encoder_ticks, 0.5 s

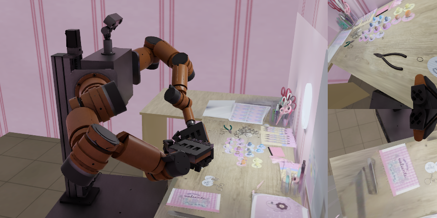R joints 113 -11 32 98 -138 -38 28, 470 -368 126, -17 15 -97, -89 -44 9, 51, tips -96 -74 149, -103 -125 153, -80 -144 150, -37 -90 43, -19 -109 34. L joints -164 -110 -142 -40 -155 -17 76, 502 -101 17, 22 41 -89, 75 -65 -11, 50, tips -97 74 149, -103 120 139, -79 143 150, -37 91 43, -18 109 35. Torso joints 438. Base. Camera 581 -1640 856, -15 93 -34, 99 16 0
3329,1928,2416,3159,478,1612,2367,51,-96,-74,149,-103,-125,153,-80,-144,150,-37,-90,43,-19,-109,34,186,794,430,1587,283,1860,2911,50,-97,74,149,-103,120,139,-79,143,150,-37,91,43,-18,109,35,438,0,0,2048

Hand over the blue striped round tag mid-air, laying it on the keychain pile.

3329,1928,2416,3159,478,1612,2367,50,-95,-74,149,-104,-125,153,-80,-144,150,-37,-90,43,-19,-109,34,165,788,451,1524,203,1806,2965,50,-97,74,149,-103,120,140,-80,144,150,-37,91,42,-18,109,35,438,0,0,2048
